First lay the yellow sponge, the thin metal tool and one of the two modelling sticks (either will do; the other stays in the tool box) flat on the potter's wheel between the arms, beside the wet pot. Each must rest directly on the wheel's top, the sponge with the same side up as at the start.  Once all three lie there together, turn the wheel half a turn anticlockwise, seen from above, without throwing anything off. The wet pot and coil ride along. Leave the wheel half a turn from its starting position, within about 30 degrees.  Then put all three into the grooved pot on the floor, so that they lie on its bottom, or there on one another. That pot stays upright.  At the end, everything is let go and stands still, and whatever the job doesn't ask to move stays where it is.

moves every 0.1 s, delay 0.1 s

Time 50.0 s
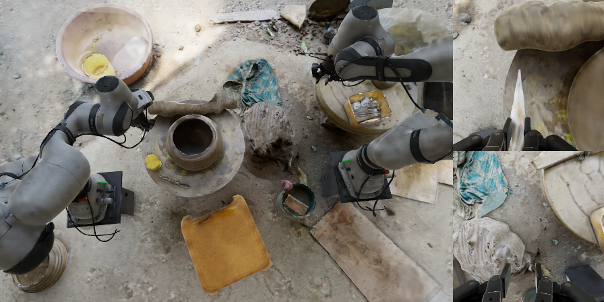C572 R599733402500600500598500478035e659615312 L407747359500600501599500485019e378636253

L449479540499489500490
L440495542499488501490
L441496539500489501490
L440497530500489500490e505484536
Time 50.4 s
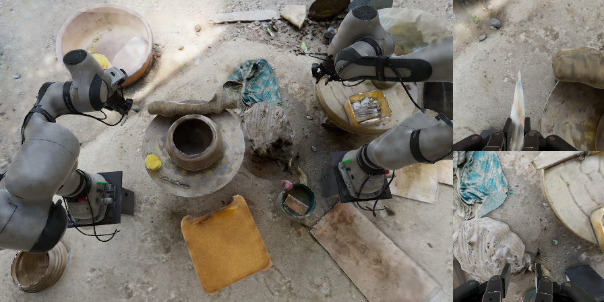C572 R599733402500600500598500478035e659615312 L386739374500600500600500502019e383634261

L436498526500489500490e501483537
L432499520500489500490
L432498516500489501490
L432498508500489501490
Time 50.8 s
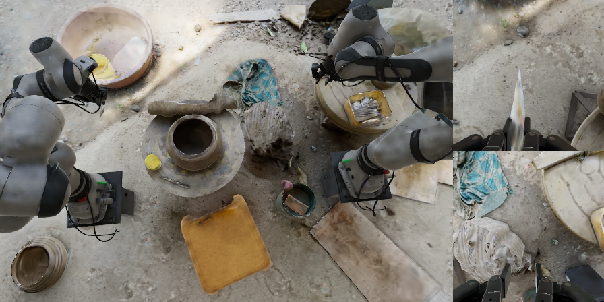C572 R599733402500600500598500478035e659615312 L359739384501600500598499519019e385628276

L431499504500489500490
L430500497500489500490
L429500492500489500490
L432501485500489501490
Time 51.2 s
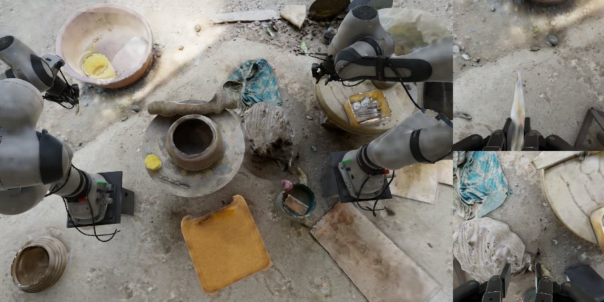C572 R599733402500600500598500478035e659615312 L330739384501600500593499537019e382624289

L433503481500489501490e480488522
L435507475500489501490e476488520
L436508472500489500490
L439510466500489500490
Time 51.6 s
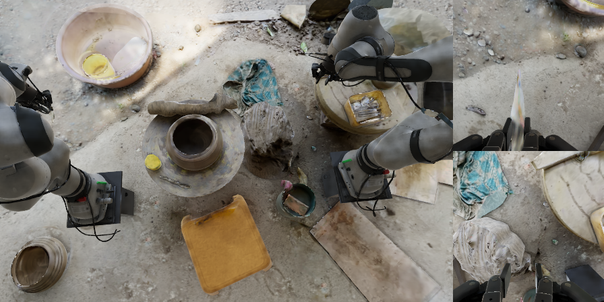C572 R599733402500600500598500478035e659615312 L302741375500600501585499552019e375619298

L442511463500489501490
L446514458499489501490
L448516455499489500490
L452517452500489500490
